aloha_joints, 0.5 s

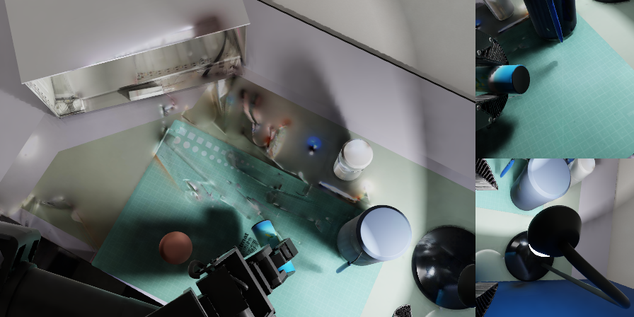R joints 37 -10 -7 -158 -15 82 -4, 260 -243 193, 54 4 -84, 11 -99 3, 105. L joints -8 25 -80 -108 -84 50 -63, 247 -3 63, 41 -13 -90, -76 50 -41, 34. Camera 164 22 941, 22 12 -97, 47 -88 0
[-0.146, 0.439, -1.399, -1.880, -1.472, 0.872, -1.095, 0.32, 0.648, -0.176, -0.118, -2.755, -0.268, 1.433, -0.061, 1.00]

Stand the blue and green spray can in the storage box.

[0.036, 0.537, -1.186, -2.009, -1.182, 0.953, -0.665, 0.00, 0.648, -0.176, -0.118, -2.755, -0.268, 1.433, -0.061, 1.00]
